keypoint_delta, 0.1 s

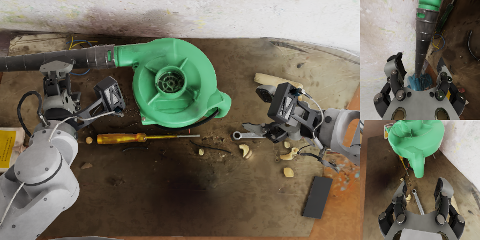R 149 892 259, -85 40 35, 39 2 92, 73. L -223 839 308, -4 47 88, 18 87 -46, 80. Camera 1014, 0 97 26, 100 0 0

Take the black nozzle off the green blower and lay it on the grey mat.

R501503511502503485484501482 L502505499487493507506497500
